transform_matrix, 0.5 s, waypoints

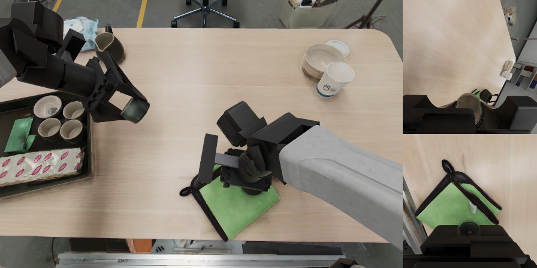R 220 -144 34, 5 10 -99, 98 -21 3, 9. L 369 126 146, 24 -56 -80, 38 -70 60, 57. Camera 105 -14 548, 43 -1 -90, -5 -100 -1
right matrix: 0.209 0.977 0.054 0.220 0.972 -0.213 0.098 -0.144 0.108 0.032 -0.994 0.034; gripper: 0.009
left matrix: 0.895 0.378 0.237 0.369 0.444 -0.701 -0.558 0.126 -0.045 0.605 -0.795 0.146; gripper: 0.057

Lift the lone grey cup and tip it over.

right matrix: 0.207 0.978 0.029 0.215 0.974 -0.209 0.084 -0.147 0.088 0.011 -0.996 0.028; gripper: 0.022
left matrix: 0.894 0.381 0.233 0.369 0.444 -0.700 -0.559 0.126 -0.050 0.604 -0.796 0.146; gripper: 0.047
